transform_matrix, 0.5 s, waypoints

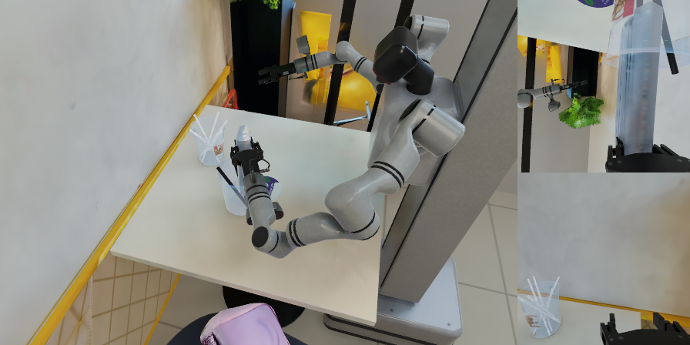R 510 -326 199, 92 26 -30, 27 -96 -1, 64. L 421 178 290, 47 -88 4, 88 46 -7, 37. Camera 166 910 963, 20 -67 -71, -96 -28 0
right matrix: 0.293 0.274 0.916 0.510 0.070 -0.962 0.265 -0.326 0.953 -0.014 -0.301 0.199; gripper: 0.064
left matrix: -0.046 0.883 0.467 0.421 -0.070 0.464 -0.883 0.178 -0.996 -0.073 0.041 0.290; gripper: 0.037

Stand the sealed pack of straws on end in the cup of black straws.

left matrix: -0.037 0.852 0.522 0.434 -0.080 0.518 -0.852 0.176 -0.996 -0.073 0.049 0.277; gripper: 0.020
